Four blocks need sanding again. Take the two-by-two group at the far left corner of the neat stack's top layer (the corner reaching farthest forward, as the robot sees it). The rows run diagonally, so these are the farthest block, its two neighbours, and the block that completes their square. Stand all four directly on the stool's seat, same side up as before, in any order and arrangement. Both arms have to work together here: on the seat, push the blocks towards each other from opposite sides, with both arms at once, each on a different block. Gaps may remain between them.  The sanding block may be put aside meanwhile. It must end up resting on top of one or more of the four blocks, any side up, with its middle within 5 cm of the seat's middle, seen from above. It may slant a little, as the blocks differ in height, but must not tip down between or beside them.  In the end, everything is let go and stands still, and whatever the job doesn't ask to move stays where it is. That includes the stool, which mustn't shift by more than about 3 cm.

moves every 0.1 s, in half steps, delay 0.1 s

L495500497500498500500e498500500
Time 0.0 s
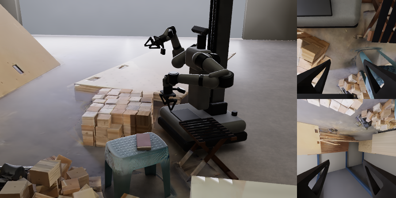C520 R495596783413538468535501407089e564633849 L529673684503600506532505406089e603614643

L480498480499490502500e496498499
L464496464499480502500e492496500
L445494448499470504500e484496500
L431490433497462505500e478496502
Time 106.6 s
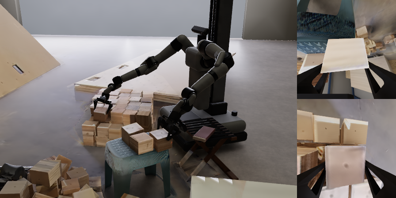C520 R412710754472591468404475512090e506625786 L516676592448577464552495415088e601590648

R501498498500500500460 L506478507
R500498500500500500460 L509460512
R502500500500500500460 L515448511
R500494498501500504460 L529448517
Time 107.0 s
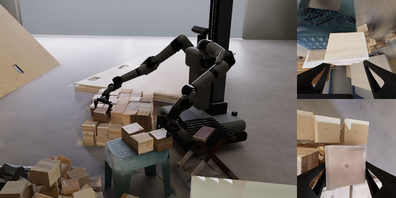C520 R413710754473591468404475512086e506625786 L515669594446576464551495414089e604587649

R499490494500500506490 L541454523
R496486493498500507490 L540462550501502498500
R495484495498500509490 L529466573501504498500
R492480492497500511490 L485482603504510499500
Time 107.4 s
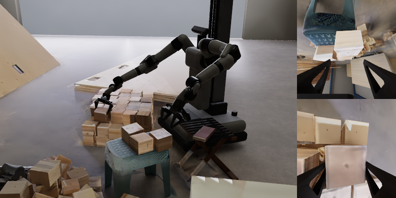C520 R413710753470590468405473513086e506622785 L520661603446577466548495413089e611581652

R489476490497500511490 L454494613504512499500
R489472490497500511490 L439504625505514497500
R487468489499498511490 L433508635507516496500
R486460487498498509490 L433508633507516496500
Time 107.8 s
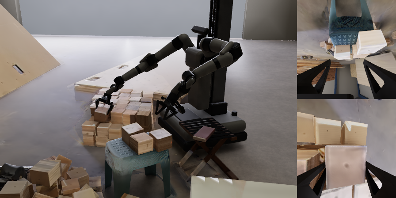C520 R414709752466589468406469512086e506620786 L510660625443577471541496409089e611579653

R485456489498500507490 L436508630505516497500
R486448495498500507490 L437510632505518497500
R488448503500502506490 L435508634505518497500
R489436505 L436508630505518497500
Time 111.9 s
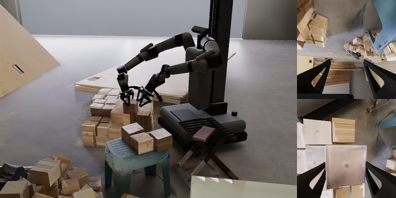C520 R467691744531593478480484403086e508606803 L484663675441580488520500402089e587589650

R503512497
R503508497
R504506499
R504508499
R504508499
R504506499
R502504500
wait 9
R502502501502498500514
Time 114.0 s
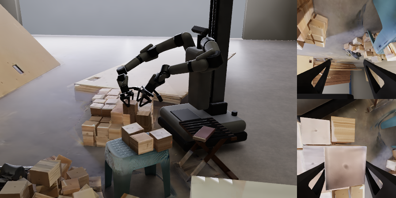C520 R467692743531592478480484403089e508607802 L484663675441580488520500402089e587589650

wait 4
R498486500 L495502514498504500500
R498474500 L492502527496506501500
R498454499 L486506557494514501500
R496442501 L478506582490520502500
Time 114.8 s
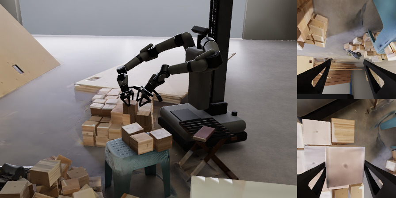C520 R468688742532592479482484403089e508605803 L482663678441579488518498402089e584590651

R487446520501502506500 L472510617488526503500
R475454539507504511500 L469514636486530503500
R460464576514504521500 L466514649484534504500
R445468601518504530500 L466516649484534504500
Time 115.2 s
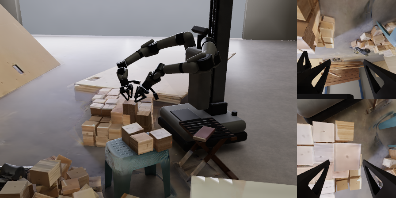C520 R465679749526595483483487402089e511597808 L476665702437577492500489401089e572595655

R434468620522504536500 L468518640484532504500
R431466627522504536500 L469518636486528503500
R443468607518502530500 L477524619490520502500
R451472591515502527500 L485528605495514503500
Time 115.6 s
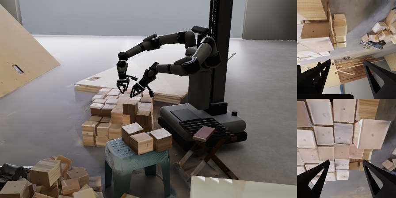C520 R452674772503600497484497401089e515590815 L470668727434575496483480404089e556602664

R468482560509502518500e518488529 L494534588498506500500
R477488541505502513500e512496524 L494536580
R487494522502502508500 L494526566
R497500511 L498520550
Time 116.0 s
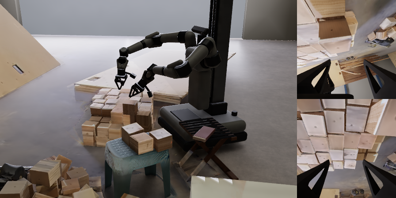C520 R448671781494600503485502401089e517587819 L470675742435576497480478405089e548608672

L495508522
L496504507
R497500503 L496500501
R497500503 L496500501
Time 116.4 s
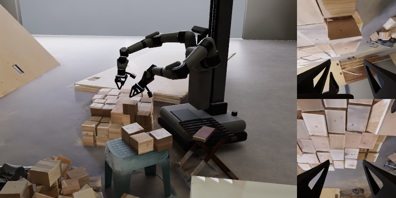C520 R448671781493600502484501401089e518587819 L469676745435576497479478405089e546610674

L496500501
L496500501
hold
hold
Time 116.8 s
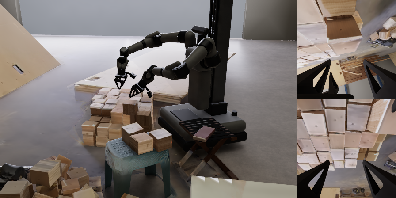C520 R447671781493600502484501401089e518587819 L469676744435576497480478404089e546610674

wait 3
L500510498500502500500
L497522497500504500500
L500530498
L502530501
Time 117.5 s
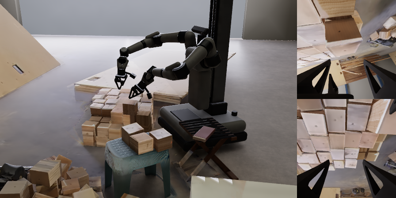C520 R447671781493600502484501401089e518587819 L468680743434575496479477405089e546612675

L501528504
L500530502
L500524498
L501518496
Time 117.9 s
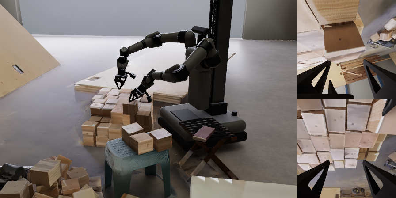C520 R447671781493600502484501401089e518587819 L469685743434575497479478405089e546614675

L498508490
L497504486504502499500
L496504484508500498500
L497504480510498498500
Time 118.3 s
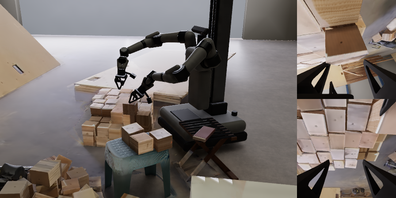C520 R447671781493600502484501401089e518587819 L468686743435576500477480405089e547615674

L498504484514498497500
L498502486514498497500
L497500486514498498500
L497502488514498498500
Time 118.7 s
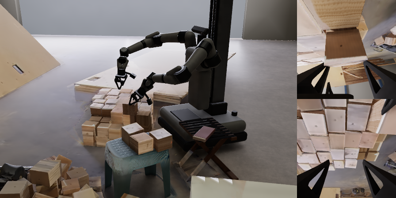C520 R447671781493600502484501401089e518587819 L469688742437577507477489403089e549616672

L498504490512498497500
L498504490512498497500
L498502492512500497500
L500504492510500498500
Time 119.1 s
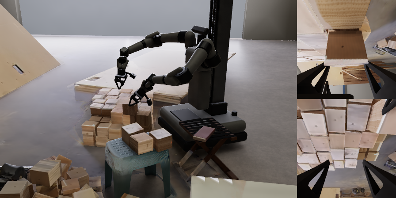C520 R447671781493600502484501401089e518587819 L469689742438577513477498403089e550617671

L498502492
L496500493
L496496493
L496496493
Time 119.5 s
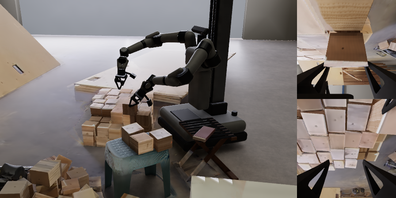C520 R447671781493600502484501401089e518587819 L469690742439578515477500403089e551618670

L496496493
L496496493
L499498494
L499498496
hold
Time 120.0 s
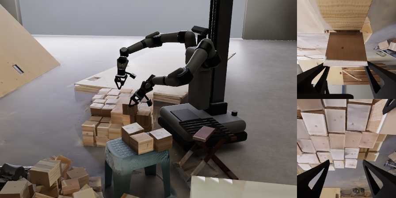C520 R447671781493600502484501401089e518587819 L469689741438577515477500403089e551618670

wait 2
L500504498
L500510500
L500508500
L500508500
L500506500500500500460
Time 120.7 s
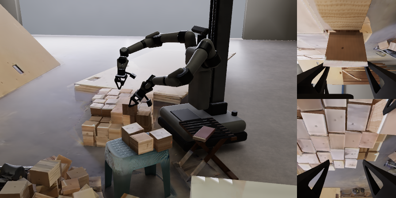C520 R447671781493600502484501401089e518587819 L468689741438577515477500403089e551618670

L500506500500500500460
L502506500500500500460
L502506500498500500460
L500504498498500500460
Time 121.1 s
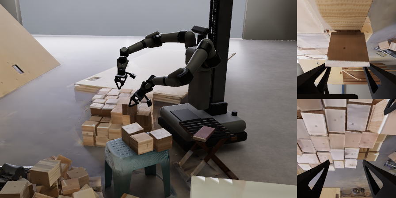C520 R447671781493600502484501401089e518587819 L468689741438577516477501403081e551618670

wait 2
L500490500
L500476500
L503452497
L505430495501498498490
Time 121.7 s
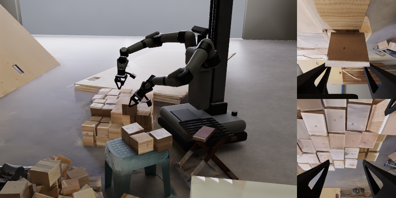C520 R447671781493600502484501401089e518587819 L469689739439578513478500402081e552616668

L506420474502494500490
L510426444500490502490
L524448401500484498490
L528456377500478498490
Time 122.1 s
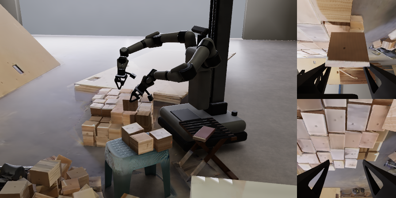C520 R447671781493600502484501401089e518587819 L472677729439579509485500401081e558608662

L529452371500476500490
L528450375502476500490
L528448375502478500490
L527448380502478500490
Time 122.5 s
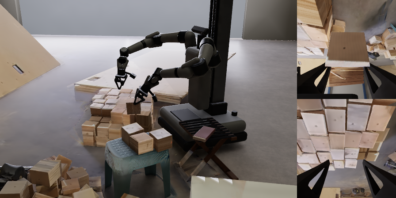C520 R447671781493600502484501401089e518587819 L478671702440580498503500400081e573598654

L533452380502476500490
L538456383502478501490
L546464383500476502490
L548468382501474504490
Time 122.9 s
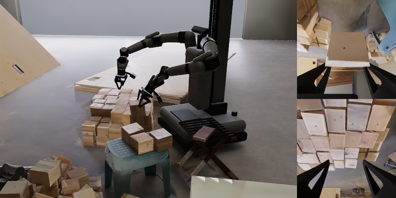C520 R447671781493600502484501401089e518587819 L486666676442581487520499402081e587590650

L556476387501474504490
L563486391501474504490
L568492394501472506490
L570496395501472506490
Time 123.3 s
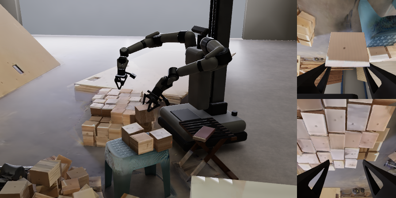C520 R447671781493600502484501401089e518587819 L498664652444579475540499408081e601584650

L553498400501476506490
L533498403499482504490
L495496417499490504490
L470494429
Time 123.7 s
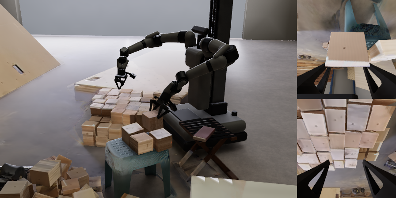C520 R447671781493600502484501401089e518587819 L506666631448578466553499415081e607583651

L462492458
L466498490504506501490
L479498507504506501490
L484492510
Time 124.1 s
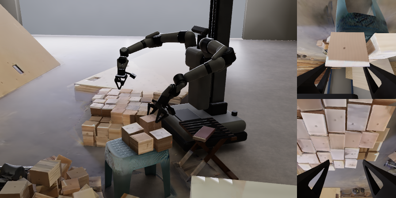C520 R447671781493600502484501401089e518587819 L502667623448578466553499415081e604584650

L489490513
L488488511
L488488511
L488488511
L490490511
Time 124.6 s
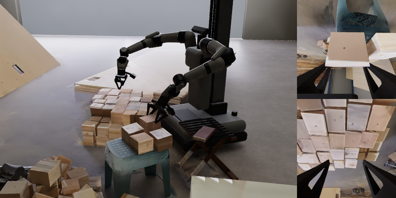C520 R447671781493600502484501401089e518587819 L502667623447578467553500415081e603585650

L494492508
L495494505
L495496505
L497498505
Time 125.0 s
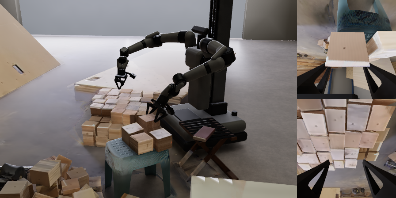C520 R447671781493600502484501401089e518587819 L501665623446577467552500415081e603585650

hold
hold
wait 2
L497510497
L490518494
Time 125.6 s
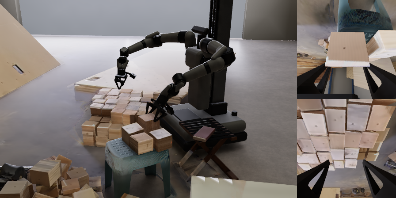C520 R447671781493600502484501401089e518587819 L500665624446577467552500414081e602585650

L489526497
L491528490
L496522491
L496518491
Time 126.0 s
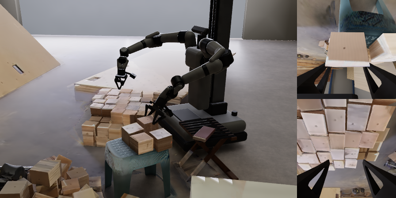C520 R447671781493600502484501401089e518587819 L499670624446578469551500414081e600587649

L499516494
L500518492
L500512494
L502508493
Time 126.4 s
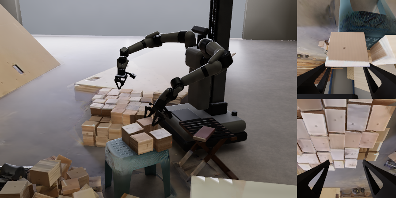C520 R447671781493600502484501401089e518587819 L498672624446578468551501414081e599588649

L502508493
L503508495
L503508495
L502508493
L503506495
L503504497
L503504497
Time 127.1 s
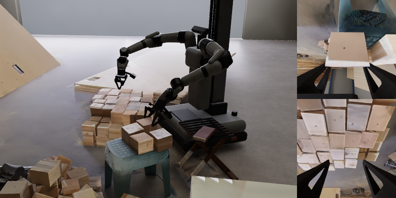C520 R447671781493600502484501401089e518587819 L498672623445577468551501414081e599589649

L503504497
L503504497
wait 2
R508498490499498502460 L501502498500498500514
R515496478498494507460 L501502498500498500509
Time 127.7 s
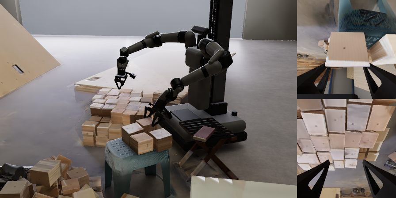C520 R448671780492600501484500401076e519587820 L498672623445577468551501414081e599589648

R532492457497484513460 L500500500500500500509
R541484444496478517460
R555478424494472524461 L505488505
R561476416493470529476 L508476506
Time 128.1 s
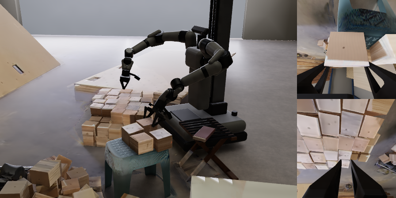C520 R456670769481598496499496400003e523583823 L498672623445577467552501414088e600588649

R575476405491466529500 L510458508
R575474398491464531500 L516446506
R579474395492462533500 L521454478500498498460
R580474393492462533500 L524466448500498498460
